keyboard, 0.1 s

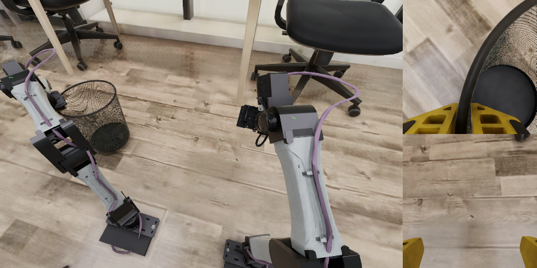R 177 430 396, 13 73 67, 96 7 -26, 77. L -568 525 553, -25 84 49, 83 -7 55, 9. Camera 810, 0 78 63, 100 0 0

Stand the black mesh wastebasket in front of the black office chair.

R> x1 L> d24 r2 s2 e2 x9
